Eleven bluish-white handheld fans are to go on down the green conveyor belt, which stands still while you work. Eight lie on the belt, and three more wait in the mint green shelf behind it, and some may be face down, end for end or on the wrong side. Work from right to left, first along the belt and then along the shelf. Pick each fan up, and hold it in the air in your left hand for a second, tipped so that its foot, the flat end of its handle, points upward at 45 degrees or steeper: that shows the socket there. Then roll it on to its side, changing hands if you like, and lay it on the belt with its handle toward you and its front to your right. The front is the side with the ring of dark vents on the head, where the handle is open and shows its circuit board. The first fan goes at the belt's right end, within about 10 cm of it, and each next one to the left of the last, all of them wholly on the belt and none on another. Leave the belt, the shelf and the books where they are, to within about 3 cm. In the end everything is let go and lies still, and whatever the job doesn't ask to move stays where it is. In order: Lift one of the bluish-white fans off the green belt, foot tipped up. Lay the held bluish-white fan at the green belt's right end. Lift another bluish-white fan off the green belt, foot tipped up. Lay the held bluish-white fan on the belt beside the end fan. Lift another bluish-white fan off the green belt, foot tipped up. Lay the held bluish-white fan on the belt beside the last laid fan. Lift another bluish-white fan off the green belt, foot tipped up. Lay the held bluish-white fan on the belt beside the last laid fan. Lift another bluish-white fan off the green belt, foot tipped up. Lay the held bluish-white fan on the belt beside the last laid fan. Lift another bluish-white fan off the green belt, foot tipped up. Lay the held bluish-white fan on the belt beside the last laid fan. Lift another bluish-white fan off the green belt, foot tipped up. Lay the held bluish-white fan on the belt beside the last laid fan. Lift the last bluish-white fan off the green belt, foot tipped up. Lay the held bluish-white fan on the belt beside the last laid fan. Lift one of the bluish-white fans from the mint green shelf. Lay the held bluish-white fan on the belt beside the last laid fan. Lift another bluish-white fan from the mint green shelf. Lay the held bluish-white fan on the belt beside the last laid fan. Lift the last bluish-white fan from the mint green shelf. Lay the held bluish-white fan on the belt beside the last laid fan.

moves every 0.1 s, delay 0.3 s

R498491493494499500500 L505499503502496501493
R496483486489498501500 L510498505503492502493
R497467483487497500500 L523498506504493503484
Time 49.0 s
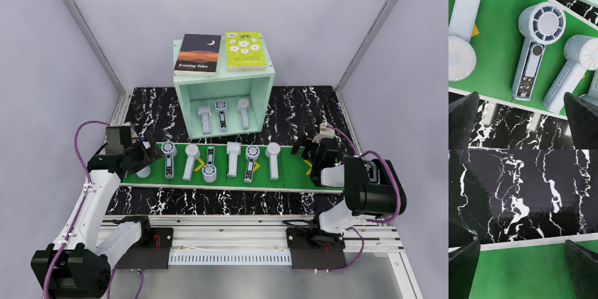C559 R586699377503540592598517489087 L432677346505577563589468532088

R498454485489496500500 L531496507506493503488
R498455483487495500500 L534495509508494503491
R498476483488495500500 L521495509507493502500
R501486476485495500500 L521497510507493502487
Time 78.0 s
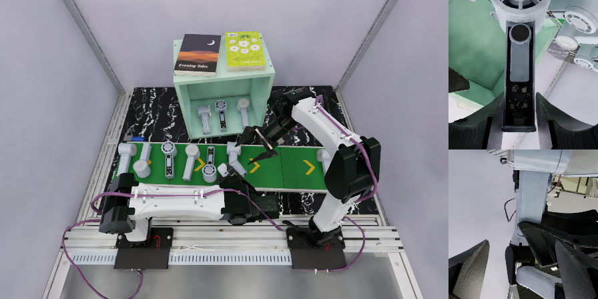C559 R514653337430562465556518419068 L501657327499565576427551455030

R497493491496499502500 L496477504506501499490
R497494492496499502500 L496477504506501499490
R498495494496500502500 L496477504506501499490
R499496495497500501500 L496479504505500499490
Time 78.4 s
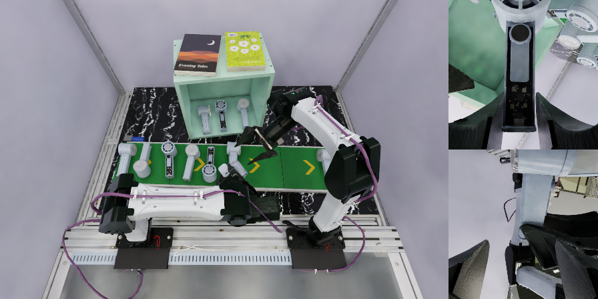C559 R514652336430562465556518419068 L502656326499565576426551457030

R500497497 L497483503504500498490
R501498498 L497489501
L498496501
hold
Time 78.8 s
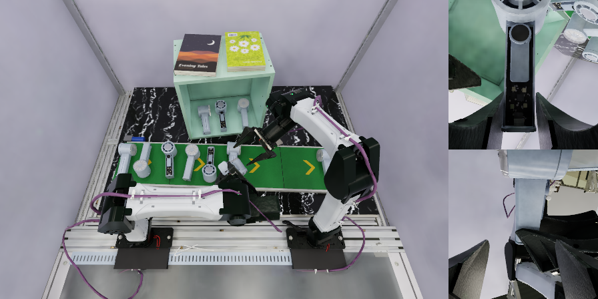C559 R513651335429560463556517419068 L502653327500562579425552459030

L501503499
L501504499
L501504499
L501504500
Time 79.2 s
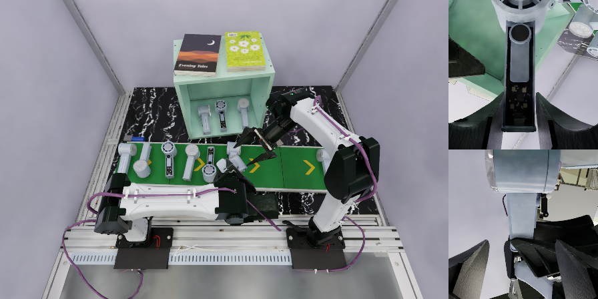C559 R513651335429559462556516419068 L501650327501560580426554460030

L501503500
L501503500
L501503500
L501503500
L501503500
R493502501501502500500 L500503500
R486505503502504500500 L500503499
R479509498502504501500 L500503500
R475510496503503501500 L500503500
R477510495503503501500 L500503500
R479509497503502502500 L500503499
R483508499503502502500 L500503499
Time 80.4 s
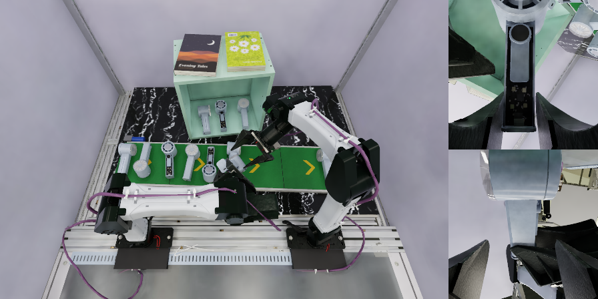C559 R510653333429560463555514418068 L501650327501560580426554460030

R484507500503502502500 L500503500
R487506500503501502500 L500503500
R489504499503500501500 L500503500
R494502500503500501460 L500503500
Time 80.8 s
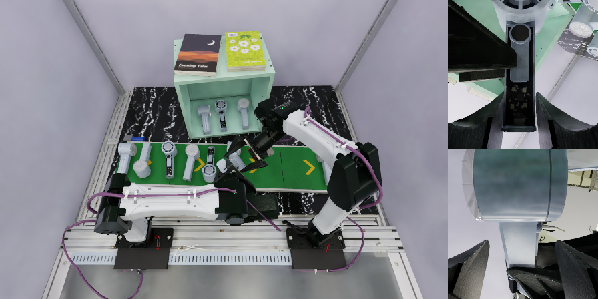C559 R505657329429560463555513417068 L501650327501560580426554460030

R497500500503499501460 L500503500
R499500501503500501460 L500502500
R499500501503499501463
R499500501503499501463
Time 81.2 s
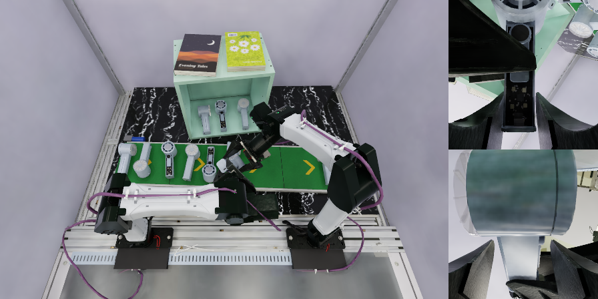C559 R502658328429560463555513417047 L501650327501560580426554460030

R499500501503499501463
L500502500499500501529
L500502500499500501529
L500502500499500501528
